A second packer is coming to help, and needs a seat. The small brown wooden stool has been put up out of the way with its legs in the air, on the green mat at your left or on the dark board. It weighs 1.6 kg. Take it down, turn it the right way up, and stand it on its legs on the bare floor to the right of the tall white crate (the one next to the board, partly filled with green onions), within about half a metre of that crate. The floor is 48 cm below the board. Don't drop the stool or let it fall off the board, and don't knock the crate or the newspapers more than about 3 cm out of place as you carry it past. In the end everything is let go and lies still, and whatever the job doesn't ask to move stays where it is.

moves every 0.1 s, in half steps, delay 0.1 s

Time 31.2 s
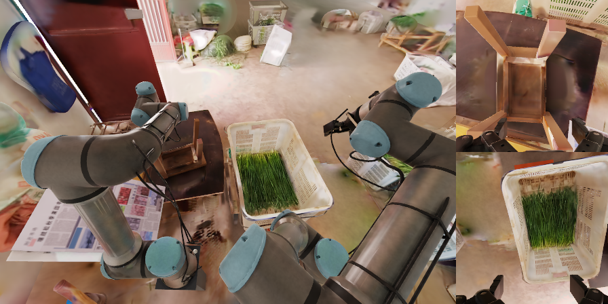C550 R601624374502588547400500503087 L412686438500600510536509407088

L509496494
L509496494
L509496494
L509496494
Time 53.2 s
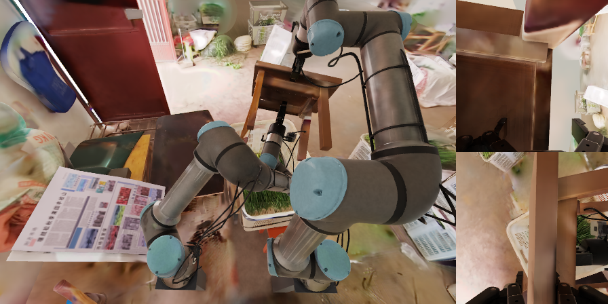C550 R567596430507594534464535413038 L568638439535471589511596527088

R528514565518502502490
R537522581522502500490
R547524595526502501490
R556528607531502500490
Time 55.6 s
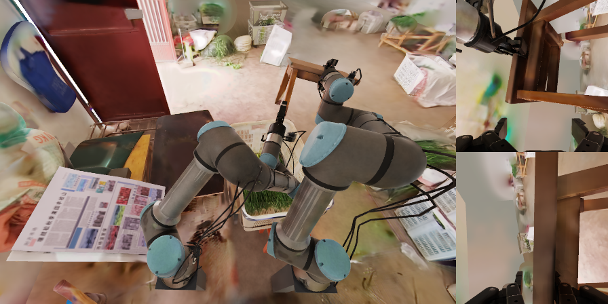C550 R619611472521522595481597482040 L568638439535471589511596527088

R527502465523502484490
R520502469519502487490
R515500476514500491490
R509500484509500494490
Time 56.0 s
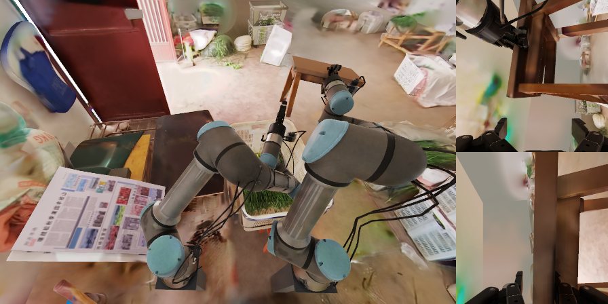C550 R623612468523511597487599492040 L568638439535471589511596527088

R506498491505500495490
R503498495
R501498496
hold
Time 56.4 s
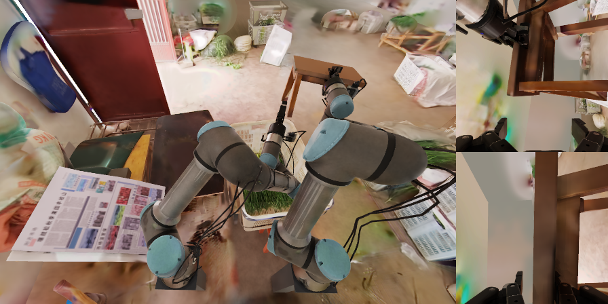C550 R623612467523508597489599494040 L568638439535471589511596527088

hold
hold
hold
hold
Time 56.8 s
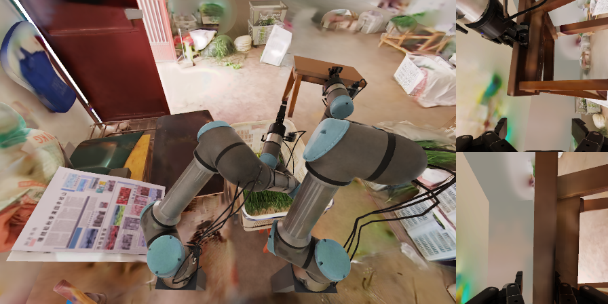C550 R623612466523508597490599495040 L568638439535471589511596527088

hold
R505502503
R522512511
R549530520500502500490
R583556533
R622582542502504500490
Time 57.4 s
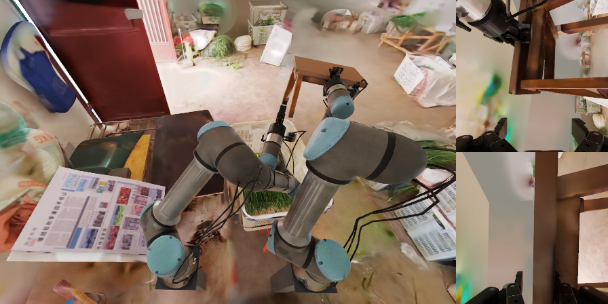C550 R626613467523508597490599495040 L568638439535471589511596527088

R660614548504506501490
R695644547504506499490
R658620535504506499490
R682646526504506499490
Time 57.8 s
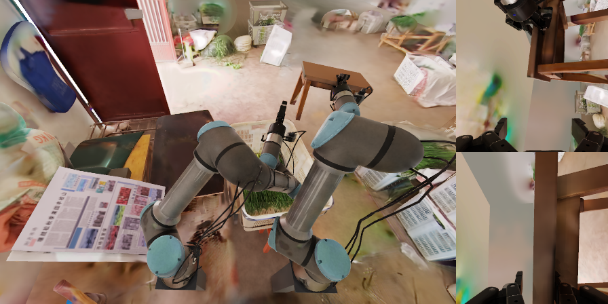C550 R643626473525507597490599496040 L568638439535471589511596527088

R704674512504506499490
R666646506504506499490
R698684488504506499490
R645640488
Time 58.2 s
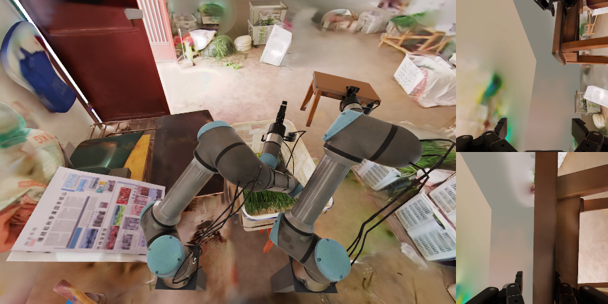C550 R665644475528505596491600498040 L568638439535471589511596527088

R676682467502506498490
R703730440502508498490
R668694445502506498490
R688740413502508498490
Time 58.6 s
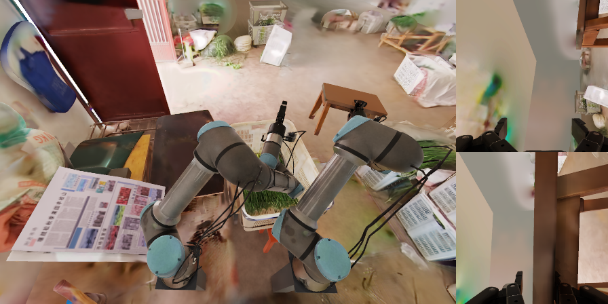C550 R686665472530503595491600499040 L568638439535471589511596527088

R634680431502506498490
R649728397503506496490
R610676416
R624730380503506496490
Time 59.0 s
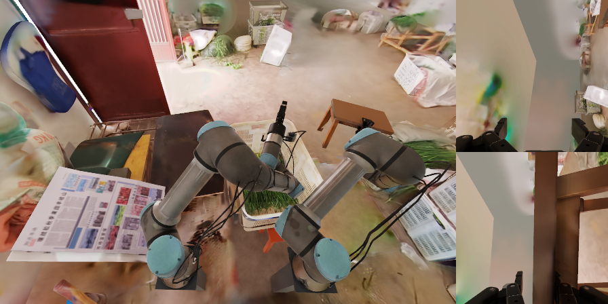C550 R706690462533502594492600501040 L568638439535471589511596527088

R590678404
R598732364503506496490
R570680392
R570732351500506498490
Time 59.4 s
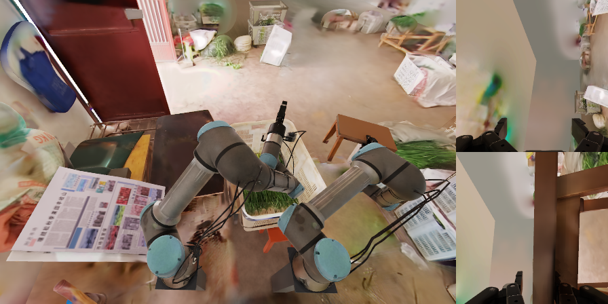C550 R719714449535500594494600502040 L568638439535471589511596527088

R548680383
R541730345500508498490
R526676379500506498490
R511722343501508496490
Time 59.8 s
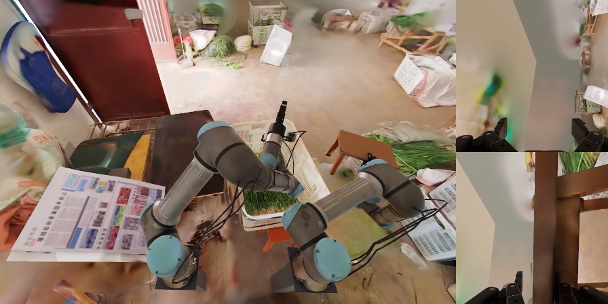C550 R726738433537500593495600502040 L568638439535471589511596527088

R502670378
R484712346501506496490
R480662382
R459698355500506498490
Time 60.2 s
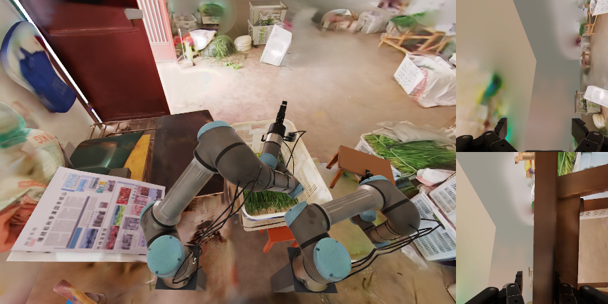C550 R727761416540498592497600503040 L568638439535471589511596527088

R432720338500506498490
R438680368
R414694359500506498490
R393694363498506498490
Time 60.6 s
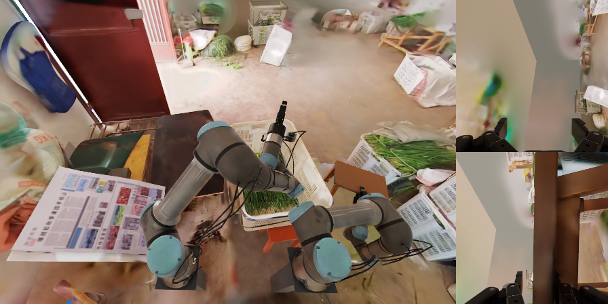C550 R721784399542498591499600503040 L568638439535471589511596527088

R409652394
R392654395498506498490
R384644406498506498490
R377638410498506498490
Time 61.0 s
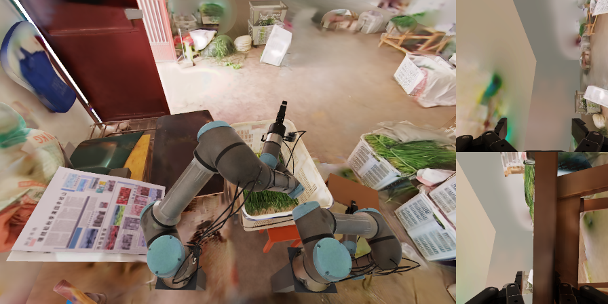C550 R710804384544497590500600503040 L568638439535471589511596527088

R379626423
R392604438
R417576457
R444550475
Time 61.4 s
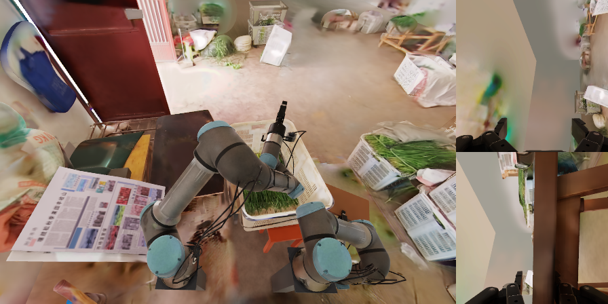C550 R696819375546497589502600502040 L568638439535471589511596527088

R466530485
R481516494
R491510496
R494506499
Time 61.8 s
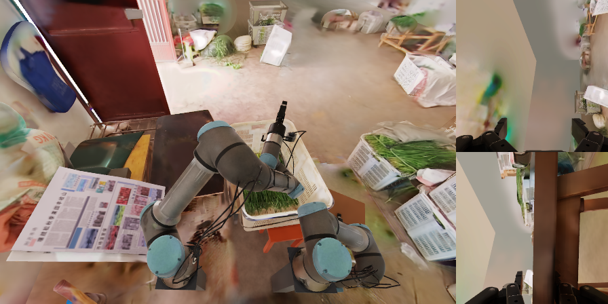C550 R691823372546497589502600502040 L568638439535471589511596527088

R496504499
R496504499
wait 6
R502500500
R502502500
R502504500
R502506500
R500506502
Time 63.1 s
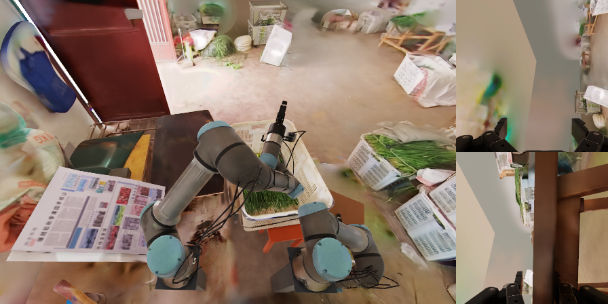C550 R691824372546498589501600502040 L568638439535471589511596527088

R500508502
R500508502
R500500500
R500500500
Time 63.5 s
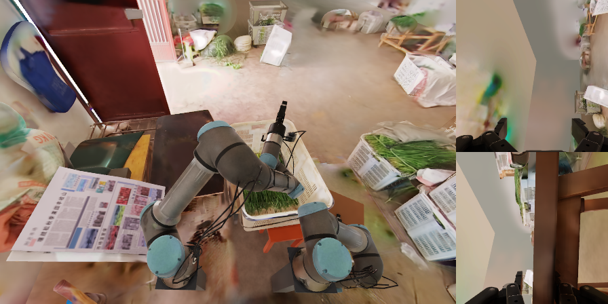C550 R691825372546498589501600502040 L568638439535471589511596527088

hold
hold
R500498500500500500540
R500498500500500500540
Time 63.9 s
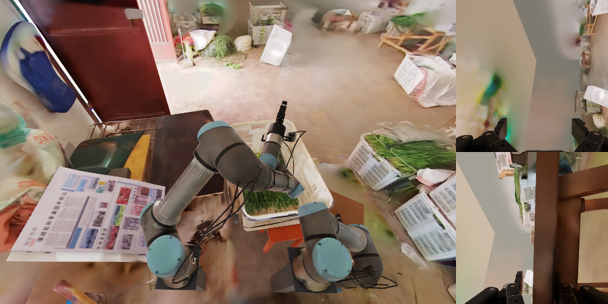C550 R691825372546498589501600502040 L568638439535471589511596527088

R502498500500500500540
R502498500500500500540
R502500500500500500540
R500500500500500500526
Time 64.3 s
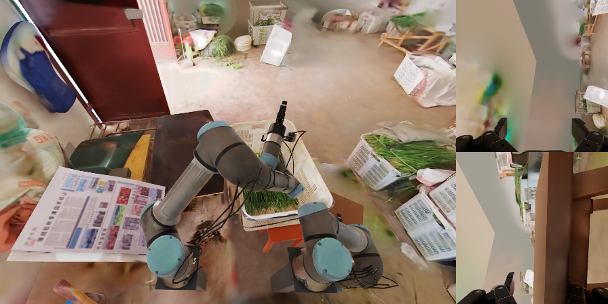C550 R691825372546498589501600502069 L568638439535471589511596527088

R500502500500500500510
R500502500500500500508
hold
hold
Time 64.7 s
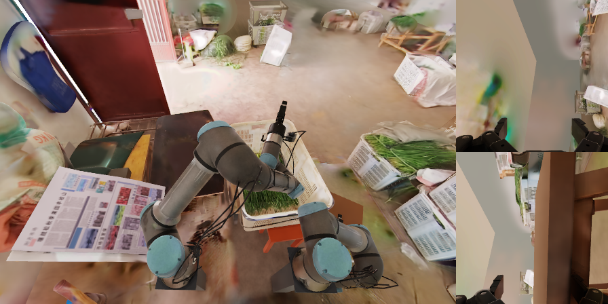C550 R691825372546498589501600502087 L568638439535471589511596527088

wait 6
R494500489
R488500479
R484500468
R479500463
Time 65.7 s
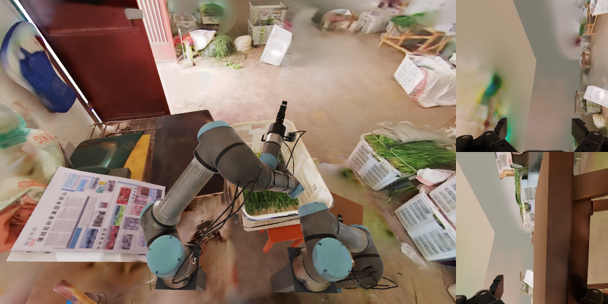C550 R690825371546498589501600502087 L568638439535471589511596527088

R479500461
R479500461
R481500464
R482500466
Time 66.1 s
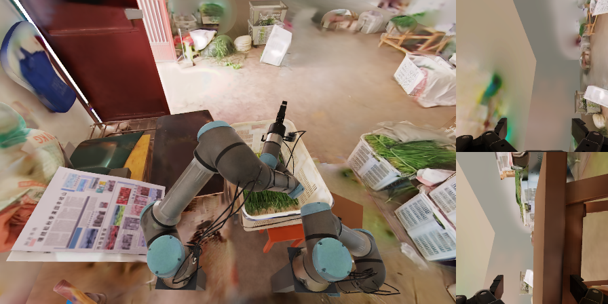C550 R688825367546498589501600502087 L568638439535471589511596527088

R483500470
R483502472
R488500479
R480484467
